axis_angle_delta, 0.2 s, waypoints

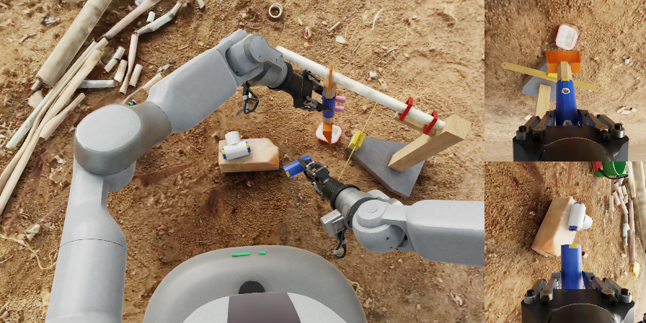R 405 -134 236, 59 36 -72, 60 40 69, 32. L 553 -199 287, -10 -74 -67, 99 -14 2, 32. Camera 148 25 1255, 26 0 -97, -2 -100 0

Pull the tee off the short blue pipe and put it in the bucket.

right position: 0.0 0.0 0.0; rotation: 0.16 -0.99 0.05 0.1; gripper: 0.0
left position: 0.4 1.3 -0.5; rotation: 0.30 0.08 0.95 1.6; gripper: 0.0
